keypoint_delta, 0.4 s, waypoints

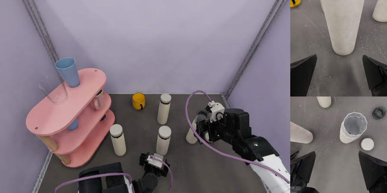R 279 621 364, -29 61 74, 93 -1 37, 88. L 74 799 308, 36 13 92, 93 1 -37, 88. Camera 866, 1 74 68, 100 -2 0

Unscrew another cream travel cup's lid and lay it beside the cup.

R410477498548466570572478494 L500499501513498490508498502
